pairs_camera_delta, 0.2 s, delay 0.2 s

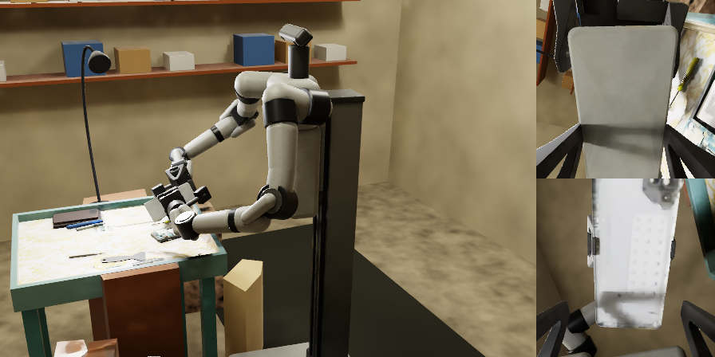R -278 41 1806, 10 30 -95, 35 88 31, 87. L -302 75 1759, -33 -18 92, 40 86 31, 64. Base. Camera 812, 0 -94 -34

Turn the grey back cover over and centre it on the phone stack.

R: position x=-13 y=+0 z=+55 rotation rx=+2.3 ry=-2.6 rz=+1.0 grip=+1 | L: position x=+12 y=+7 z=-19 rotation rx=-1.5 ry=+0.5 rz=-0.6 grip=-11 | base forward=+0 left=+0 turn_left=+0.0
